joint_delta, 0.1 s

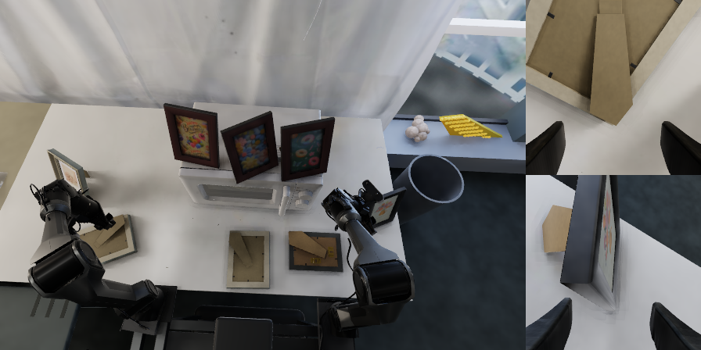R joints 11 97 -53 -45 63 97, 301 -372 127, 12 -63 -77, -88 -43 22, 58. L joints 46 95 -64 -2 63 -105, 230 486 113, 3 -3 -100, 54 84 -1, 69. Camera 4 -38 992, 43 1 -90, 7 -100 2

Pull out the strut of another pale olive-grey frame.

R503496492505509492501 L500500500500500500501
